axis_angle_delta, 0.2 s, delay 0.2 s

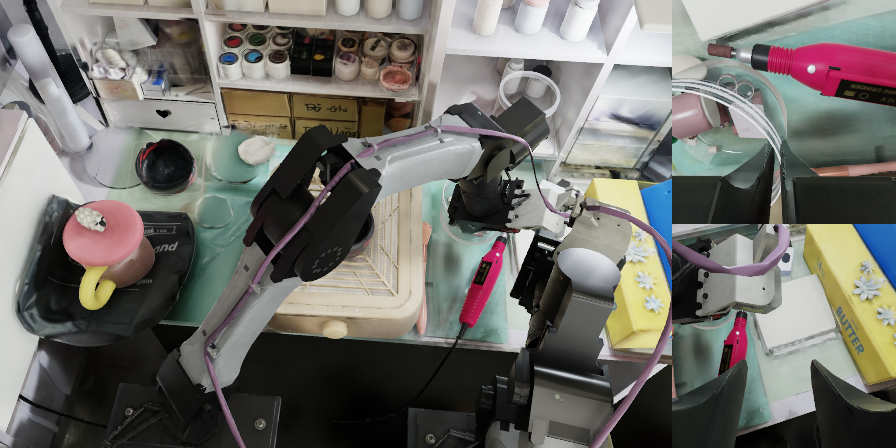R 186 -250 174, 89 -28 -37, -30 -96 1, 48. L 314 -170 50, 2 -34 -94, -96 26 -12, 4. Camera -199 -4 863, 53 4 -85, 8 -100 0

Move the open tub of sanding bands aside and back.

right gripper: 4.8
left position: 0.0 0.3 6.0; rotation: 0.33 0.90 -0.29 0.3; gripper: 0.0
